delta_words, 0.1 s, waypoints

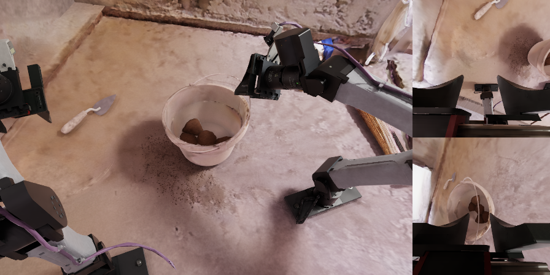R 108 547 556, -54 57 61, 83 49 27, 52. L -382 462 382, -14 89 44, 95 0 31, 87. Camera 771, 0 81 59, 100 0 0

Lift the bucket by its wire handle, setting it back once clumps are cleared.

R up 1 tipright 1 close 42
